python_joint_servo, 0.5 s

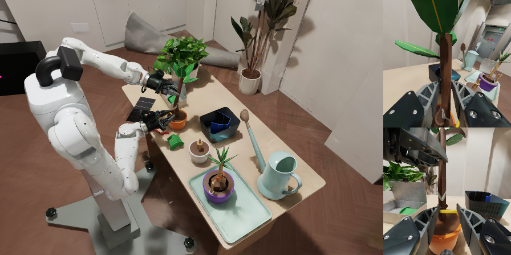R joints -75 -74 17 -92 19 -8 -59, 429 73 121, 98 20 -3, 20 -98 0, 33. L joints 45 -21 -20 -110 -81 -1 -5, 490 105 223, 67 -69 -26, -64 -72 26, 20. Camera 83 -829 1082, 31 59 -74, 89 -46 0
right.servo_j([-1.306, -1.285, 0.304, -1.611, 0.339, -0.134, -1.037])
right.gripper.move(0.033)
left.servo_j([0.784, -0.363, -0.346, -1.922, -1.410, -0.011, -0.083])
left.gripper.move(0.020)

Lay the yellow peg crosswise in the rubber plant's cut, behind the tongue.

right.servo_j([-1.288, -1.341, 0.285, -1.519, 0.282, -0.209, -1.044])
right.gripper.move(0.022)
left.gripper.move(0.005)
